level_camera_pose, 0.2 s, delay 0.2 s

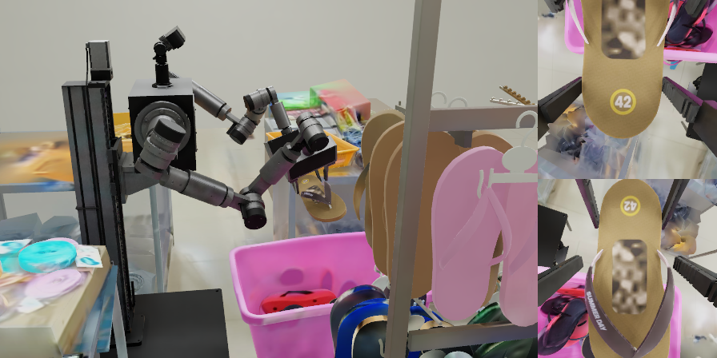R 133 602 1605, 11 80 59, 90 -33 27, 92. L 123 624 1671, 37 90 -21, -91 31 -28, 80. Camera 1511, 0 34 94, 100 0 0
R533651651511580559590467527092 L531656668537590479409531472080

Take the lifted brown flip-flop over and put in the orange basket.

R533646647512580559590467527092 L531656668537590479409531472039
